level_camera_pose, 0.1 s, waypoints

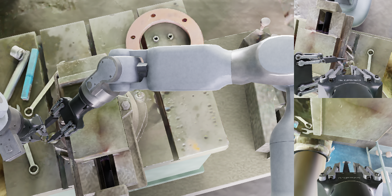R -262 990 245, -70 61 -38, 47 0 -88, 35. L -274 990 238, 15 99 8, -87 17 -47, 21. Camera 1199, 0 94 33, 100 0 0
R435748311430561462547500412035 L431747310515599508413517453021

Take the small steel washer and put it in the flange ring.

R434749311431561462548500412037 L431747310515599508413517453015
